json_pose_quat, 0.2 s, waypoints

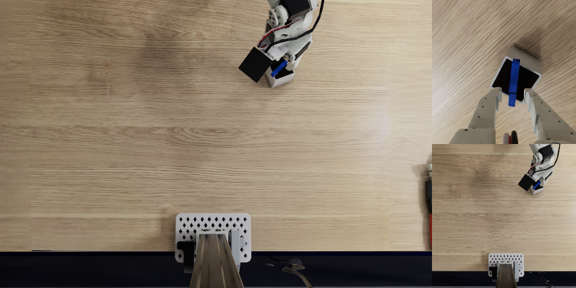R 229 118 72, 11 5 -99, -68 -72 -11, 19. Camera 492 -1 777, -16 1 -99, -3 100 1
{"arm": {"position": [0.229, 0.118, 0.072], "rotation": [0.044, -0.927, 0.371, -0.040], "gripper": 0.019}}

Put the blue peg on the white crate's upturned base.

{"arm": {"position": [0.217, 0.113, 0.115], "rotation": [0.080, -0.923, 0.369, -0.072], "gripper": 0.020}}
